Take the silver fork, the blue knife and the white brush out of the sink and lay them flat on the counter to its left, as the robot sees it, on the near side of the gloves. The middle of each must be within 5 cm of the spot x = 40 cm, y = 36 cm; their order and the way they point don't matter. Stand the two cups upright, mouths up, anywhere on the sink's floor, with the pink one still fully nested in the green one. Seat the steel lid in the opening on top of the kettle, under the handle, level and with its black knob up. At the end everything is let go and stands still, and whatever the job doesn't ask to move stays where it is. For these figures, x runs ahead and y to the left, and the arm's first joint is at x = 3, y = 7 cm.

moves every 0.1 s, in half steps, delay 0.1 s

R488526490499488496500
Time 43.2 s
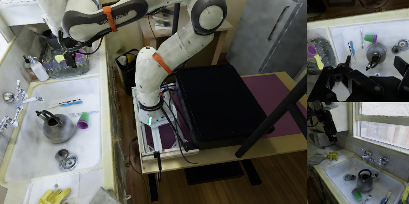C549 R410623420486596525506526404088e539556406

R475550480500476494500
R475550480500476494500
R468562475499468491494
R464568476499462489494
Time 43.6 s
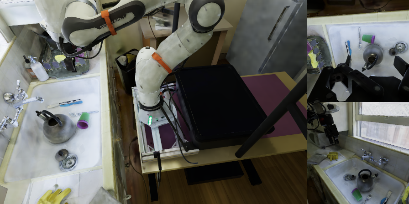C549 R408628417486596524514525404088e536555407

R465560478499464491500
R461568477499460489500
R459572477499456489500
R462564482501462492500
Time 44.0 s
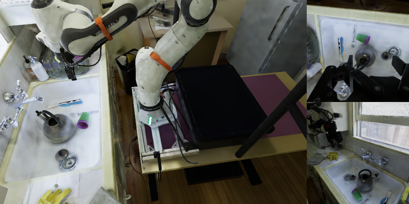C549 R403638413488597520531523408082e529551410

R460570479501460490494
R459574477501458490494
R461566477501462490500
R459572477503460490500
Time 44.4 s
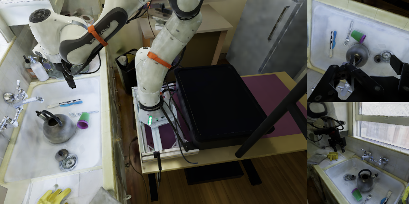C549 R399648409489598518549521415076e519546411

R457576476505460491500
R457572476504460493500
R456576474504460493493
R454580473505460491493
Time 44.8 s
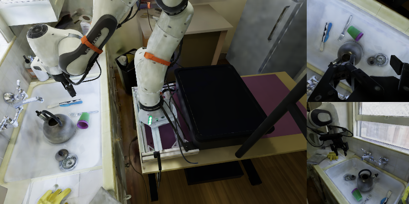C549 R394659404490598517564520426075e507543410

R454578473506460494495
R452580472508460494500
R448580471508460494500
R449582469508460494500
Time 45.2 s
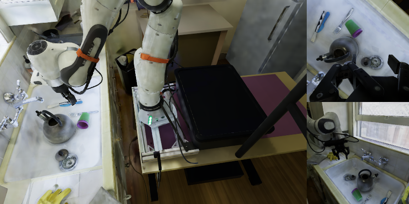C549 R390671400490598518577519439069e493542408

R445584468510460495492
R446586466510460495492
R446588464512460495494
R456564474508470496500
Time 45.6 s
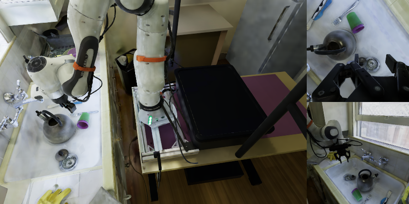C549 R385683395489597520587519455061e478543404

R455564471509470499500
R453566470509470499500
R450576465511466499500
R459560470506476500500
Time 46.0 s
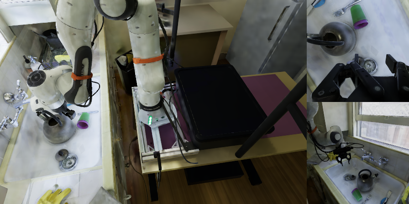C549 R381693391487597523594519471061e466546401

R458568468508474501486
R456572467510470501486
R454570467510470501489
R453580464514466502500
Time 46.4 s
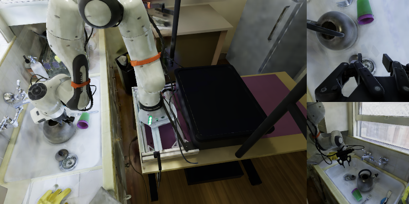C549 R378703387485596525597519487048e455551397

R451586463515460505500
R457570472513468506500
R458570472513466506500
R457568472515462507500
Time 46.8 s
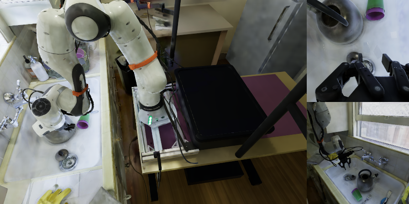C549 R374713382480594528598519506047e445558391

R455568471518456508500
R458568468520452509500
R460566468522450511500
R463562471522450511500
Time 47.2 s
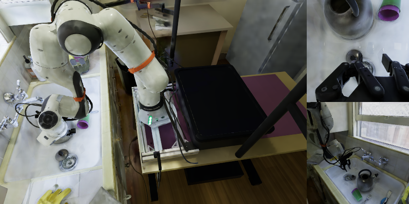C549 R371723378471590532593519530047e439566384

R464554474521452513500
R465548478521452513500
R466540481523452514500
R467536485524452516500
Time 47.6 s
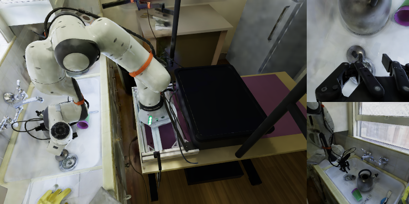C549 R369731374459586532581518555047e435573376

R469532486526452519500
R471530485524452518500
R473528485524452518500
R474528483524452518500
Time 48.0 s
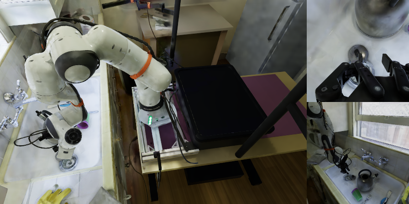C549 R367736373446579530563515576047e434579370

R474528481524452518500
R477530480522452517500
R478534478522450517500
R478536478520452515500
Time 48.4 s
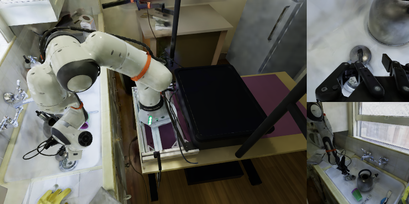C549 R365740371434572524541507591047e433584365

R481528481513466512500
R478528485508478509500
R477524486504486508500
R475520488502490507500
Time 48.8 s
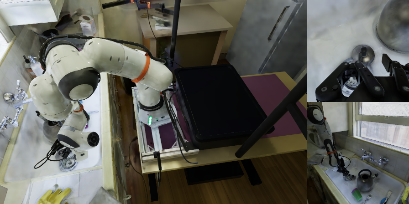C549 R364745370428567518525501597047e433589362

R476520490500492506500
R478520491500492506500
R479520493501492504500
R481520494501494504500
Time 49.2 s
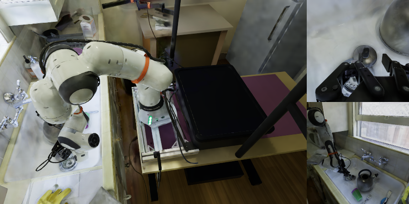C549 R362748369427566517521499598047e432592361

R483516495499494504500
R483510495499496504500
R485506495
R486502498
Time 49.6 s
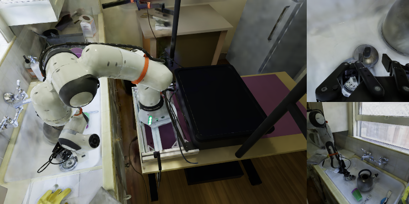C549 R361750369426566516519498598047e431595360

R488500498
R488500498
R490500499
R490500499
R490500499
R490500499
R488500498
R490500499
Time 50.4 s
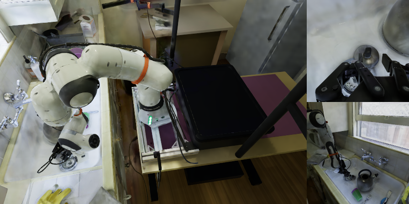C549 R361750369426565515519498598047e431595360

R494500500
R496500501
R496500501
R496500501
R496500501
hold
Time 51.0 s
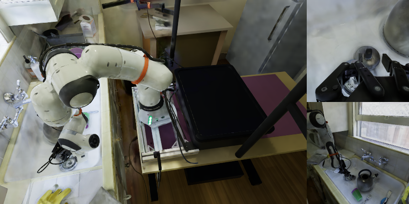C549 R360750368425565515519499598047e431595360

hold
hold
hold
hold
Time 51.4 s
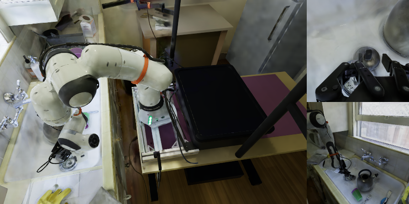C549 R360750369425565515519500598047e430595361

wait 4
R489518503501504504500
R482532505500506506500
R479538508502508507500
R481544509503508505500
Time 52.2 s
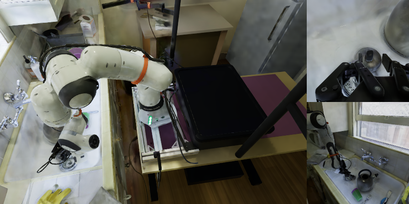C549 R358751368424563514519500598047e430597360

R481540509501506503500
R483534507502506501500
R485526508
R486522506
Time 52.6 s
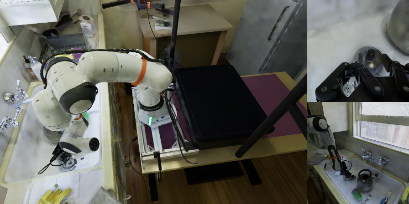C549 R356757369423562515520500598047e428603360

R488520505
R492516504
R494516505
R496516505
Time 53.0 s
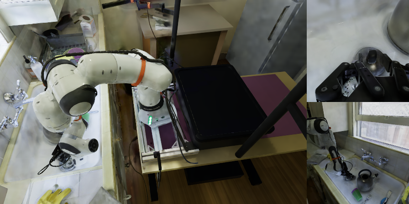C549 R354759369423562516520501598047e427606360

R496512505
R499508504
R501504504
R501502504
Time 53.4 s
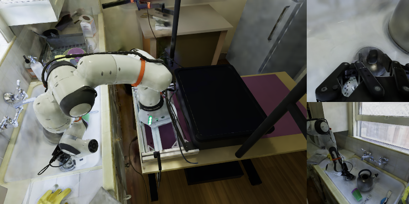C549 R353761369423561516520501598047e426608360

R503502505
R503502505
R503502505
R503502505
R503502505
R503502503
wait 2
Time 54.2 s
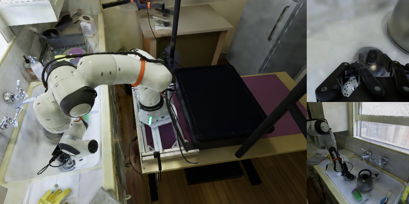C549 R353761370423561517522501598047e426608360

hold
hold
R502500501503500499460
R502500501501500498460
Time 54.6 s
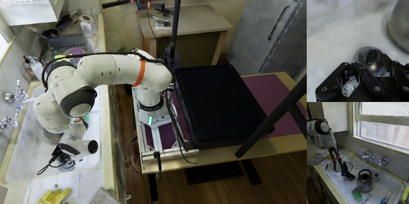C549 R353761370423561517522500597045e426608360

R502500501501500498460
R502500501501500498466
R502500501501500498475
R502500501501500498483
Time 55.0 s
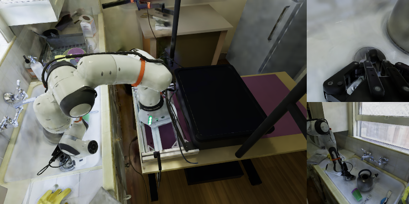C549 R353761370423561518522500597017e426608360

R502500501500500500483
R502500501500500500483
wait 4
R502478501
R504454501498502499490
R515432513493516496490
R528412525490530493490
R539404537486542491490
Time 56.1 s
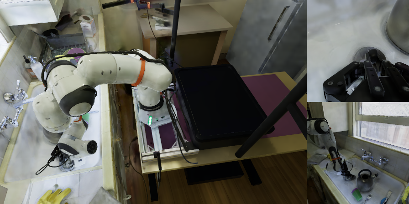C549 R353759370424562520526501597017e426605361

R547404544484548491490
R552412548482550490490
R554418548482550490490
R554422548482550490490
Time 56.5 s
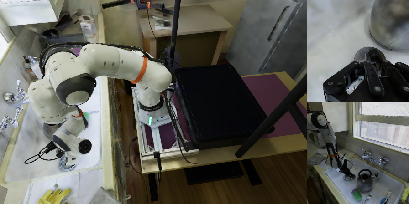C549 R358749375433567532549507587017e428595364

R555424547482550490490
R555426545482550490490
R556426543480550490490
R556426543480550490490
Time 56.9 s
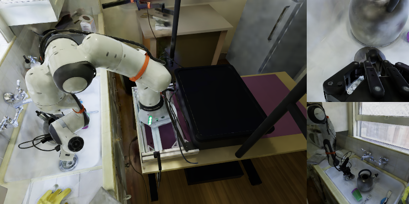C549 R363742381446573541570512570017e430586369

R557426545482550490490
R555424545482550490490
R558424543482550490490
R556424543484552491490
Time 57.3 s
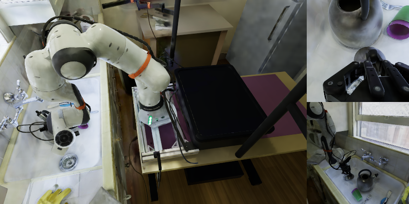C549 R368735386461580547587514548017e432577376

R556424543484552491490
R554426542485552493490
R553426544485550493490
R553426546488550492490
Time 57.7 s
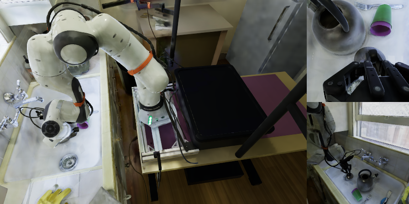C549 R373727391478585547597513521017e435570384

R552424548490552493490
R551422550492552491490
R552422548494552492490
R552424548494552492490
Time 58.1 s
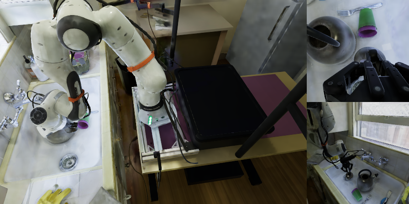C549 R376720396493590544599511494017e439563391

R551424545494552492490
R545440535498536493490
R538456525502520494490
R538472514504508495490
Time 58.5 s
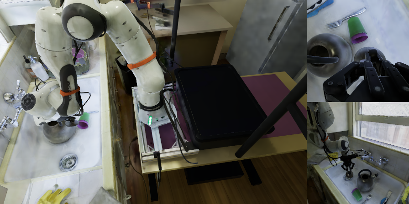C549 R378712401505592539595508470017e443559396

R537482510504504493490
R535484509504502493490
R530482512506502495490
R527482513506502495490
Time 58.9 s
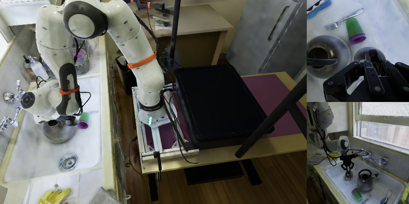C549 R379712401506592538595507468017e444558396

R527482513506502495490
R527482513506502495490
R527482513506502495490
R527482513506502495490
R524482510
R517486505
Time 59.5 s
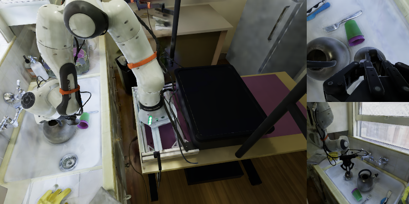C549 R381711402507591540595506468017e445558396

R510490503
R506494502
R504498501
hold
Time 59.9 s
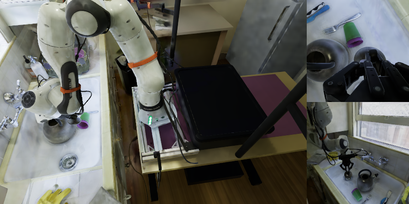C549 R383709402508591540595506468017e446556397

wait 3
R505484510499516497490
R509468519495532496490
R508454528493544496490
R502446532493550496490
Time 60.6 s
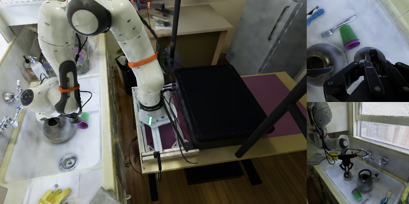C549 R385708403513591538591504459017e447555398

R498444533493550496490
R495446530493552496490
R493450527493552496490
R492452527493552496490
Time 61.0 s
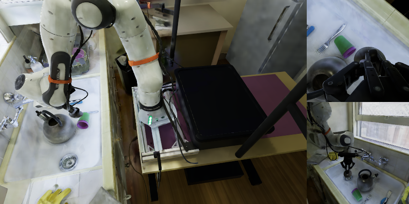C549 R387699408525592529576499436017e452553401

R489454528495552496490
R487456529497554495490
R485458529497556495490
R482462530499558496490
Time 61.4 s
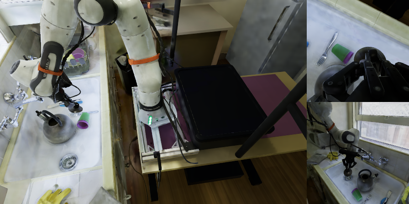C549 R388692411534592517558494419017e454551404

R480466529499558496490
R478470531500560494490
R476474530500560494490
R471476531500560494490
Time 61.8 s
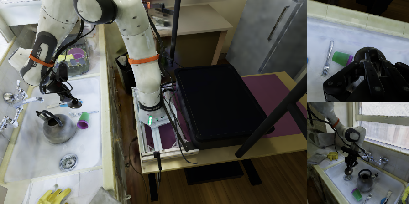C549 R387687415540592504533489406017e454551407

R467484532501560492490
R465490531501560490490
R461498532501560490490
R459506531502560488490
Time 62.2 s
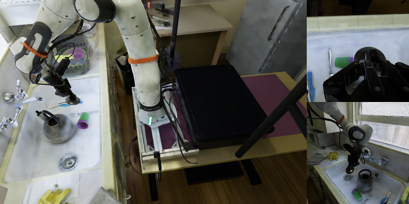C549 R386682417541590489506485401017e454551409

R454514532502560488490
R452518531502560486490
R449524530502560486490
R449528530502560486490
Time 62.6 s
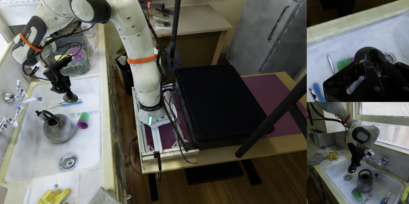C549 R382680419540588475477483404017e451553412

R445534529502560486490
R444536531503560484490
R442542530503560484490
R442546530502560482490
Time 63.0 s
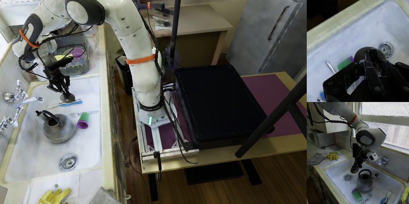C549 R376682421534586462451482415017e447556415

R441550528502560482490
R439554527502560482490
R437560526502560482490
R437564526502560482490
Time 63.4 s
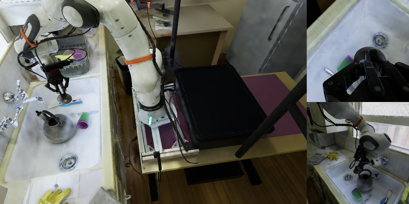C549 R369686422527583451428483432017e442560418

R435568528504560482490
R433572531504560482490
R431576533505560483490
R431578533505560485490
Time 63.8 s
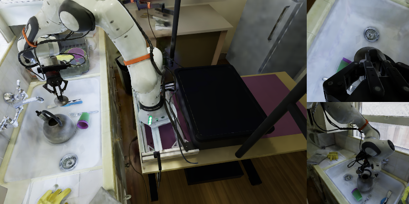C549 R362691422517580442412486455017e437565420

R431580533505560483490
R432580531505560483490
R432580531504560482490
R432582531504560482490
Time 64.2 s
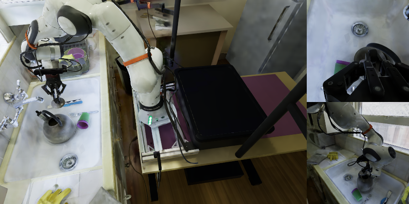C549 R354697423505578437402490481017e433569422

R435582528504558482490
R442582526503552484490
R449576522504544487490
R462564521504532487490
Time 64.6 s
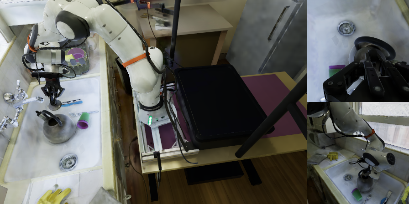C549 R346703424492577436400495506017e430573423

R472560516506522489490
R479556512505516491490
R482554511507514492490
R484554510507512492490
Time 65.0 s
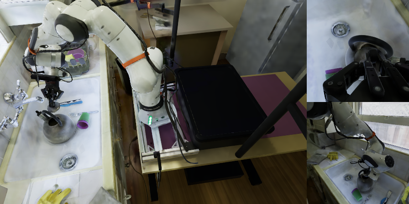C549 R343707423489576436401497514017e428576423

R484554510507510492490
R484554510507510492490
R484556510507510492490
R488552513507510492490
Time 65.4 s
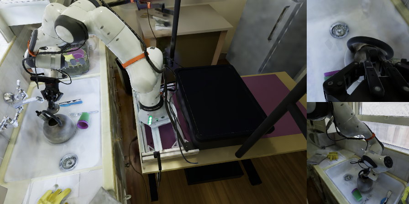C549 R342709421488576436401498516017e427577423

R489548515508508494490
R492544518508508494490
R492542518508508494490
R494540519508508494490
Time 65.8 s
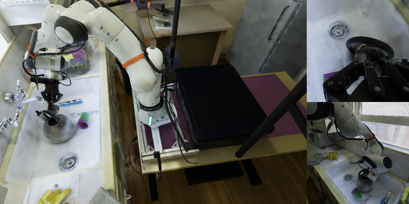C549 R341710421487576436401498517017e427578423

R494540519508506494490
R494540519509506492490
R494540519507506492490
R494540519507506492490
R496540518507506492490
R496542518507506492490
R496542518507506492490
R496540518507506492490
R496540518507506492490
R496540518507506492490
R496540518507506492490
R496540518507506492490
R496538518508504494490
